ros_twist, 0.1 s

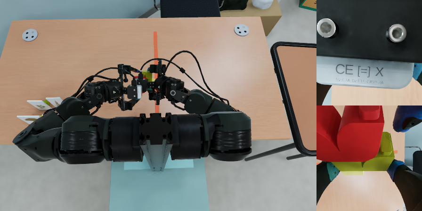R 300 19 185, 59 43 -68, 77 -7 63, 64. L 264 66 208, 46 -64 -61, -78 3 -62, 91. Camera -99 -1 912, 37 -1 -93, -3 -100 0

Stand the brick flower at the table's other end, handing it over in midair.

right_twist: {linear: {x: 0.001, y: -0.012, z: 0.000}, angular: {x: 0.00, y: -0.02, z: -0.05}}
right_gripper: {position: 0.024}
left_twist: {linear: {x: -0.004, y: 0.001, z: 0.004}, angular: {x: 0.00, y: 0.00, z: 0.00}}
left_gripper: {position: 0.091}
